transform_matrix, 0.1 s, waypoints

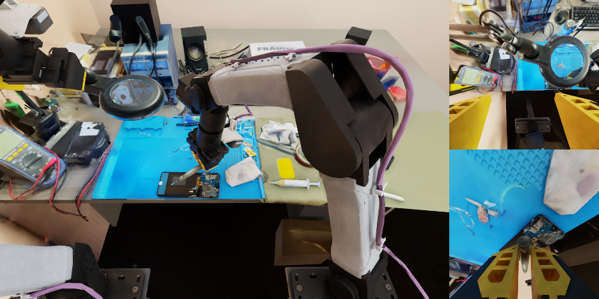R 282 37 60, -7 18 -98, -79 -61 -5, 12. L 272 291 316, 46 0 -89, -2 -100 -1, 93. Camera -69 -14 560, 62 0 -78, -1 -100 0
right matrix: 0.607 -0.792 -0.072 0.282 -0.773 -0.609 0.180 0.037 -0.186 -0.054 -0.981 0.060; gripper: 0.012
left matrix: 0.890 -0.017 0.456 0.272 -0.021 -1.000 0.002 0.291 0.456 -0.011 -0.890 0.316; gripper: 0.093

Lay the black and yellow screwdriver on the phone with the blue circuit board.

right matrix: 0.584 -0.800 -0.139 0.269 -0.786 -0.600 0.150 0.032 -0.203 0.022 -0.979 0.051; gripper: 0.000
left matrix: 0.889 -0.018 0.457 0.272 -0.021 -1.000 0.002 0.291 0.457 -0.011 -0.890 0.316
